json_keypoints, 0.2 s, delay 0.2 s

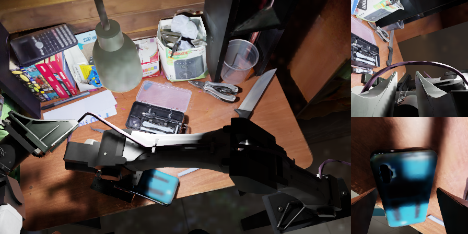R 160 121 23, 14 7 -99, 84 -54 8, 86. L 250 221 223, 60 -80 -2, -29 -24 93, 25. Camera -23 57 762, 40 -9 -91, -22 -98 0
{"right": {"points": [142.7, 112.7, 141.1, 115.3, 150.0, 18.3, 203.9, 92.4, 26.8]}, "left": {"points": [177.7, 316.8, 224.6, 243.4, 215.6, 243.6, 256.5, 226.4, 201.4]}}

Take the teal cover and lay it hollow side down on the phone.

{"right": {"points": [141.1, 107.8, 178.8, 116.4, 154.4, 58.5, 205.6, 95.7, 65.0]}, "left": {"points": [177.7, 316.8, 224.8, 243.3, 215.5, 244.0, 256.6, 226.5, 201.4]}}
